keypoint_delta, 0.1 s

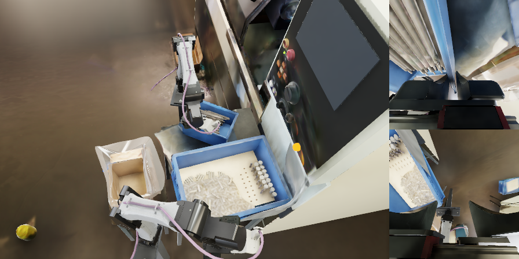R 76 913 153, 45 89 -7, -12 -1 -99, 87. L -34 1139 733, 3 100 -6, -50 -4 -87, 16. Camera 1223, 0 85 53, 100 0 0

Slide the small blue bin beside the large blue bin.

R500500500 L539499517533501523522496493
